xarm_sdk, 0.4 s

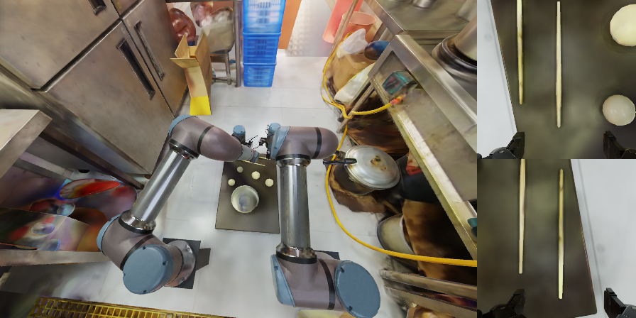R 727 -145 142, 0 -1 -100, 98 -19 0, 87. L 696 77 146, 1 0 -100, -98 21 -1, 88. Camera 73 13 1197, 49 6 -87, 7 -100 -3
right.set_servo_cartesian([727.0, -144.9, 142.2, -179.8, 0.3, 79.1])
right.set_gripper_position(847)
left.set_servo_cartesian([695.8, 76.6, 146.2, -179.7, 0.3, -102.2])
left.set_gripper_position(850)

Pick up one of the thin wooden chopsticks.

right.set_servo_cartesian([727.8, -142.9, 137.2, -179.9, 0.2, 79.1])
right.set_gripper_position(462)
left.set_servo_cartesian([695.9, 76.6, 145.5, -179.8, 0.2, -102.2])
